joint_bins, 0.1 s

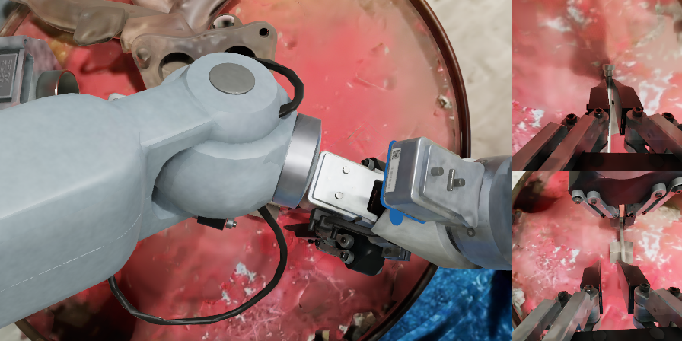R joints 9 80 -80 106 83 -26 26, 286 265 83, 14 67 -73, 98 -21 0, 17. L joints 163 16 -93 -120 -166 -42 -55, 329 341 28, 15 18 -97, 96 -25 10, 7. Camera 145 201 701, 29 16 -94, 4 -99 -15

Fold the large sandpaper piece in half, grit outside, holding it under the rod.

131 128 126 129 131 130 129 40 128 128 128 128 128 128 128 0
